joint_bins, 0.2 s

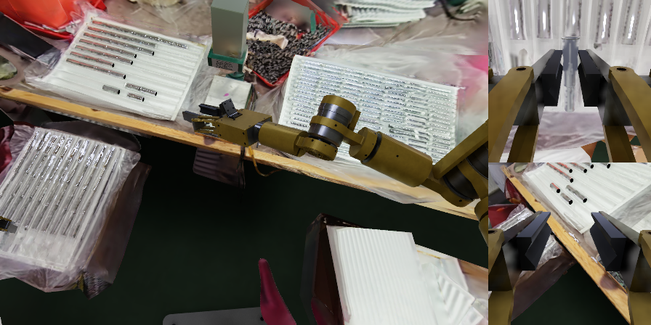R joints -20 67 24 -79 47 47 44, 623 15 171, 58 62 -53, 56 -77 -30, 39. L joints 57 51 -68 -76 -44 98 -8, 434 592 -115, 0 -1 -100, -25 -97 1, 15. Camera 151 -36 915, 40 -7 -91, -8 -100 5

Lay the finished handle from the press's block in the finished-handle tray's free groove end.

128 128 128 128 128 128 128 112 128 128 128 128 128 128 128 0
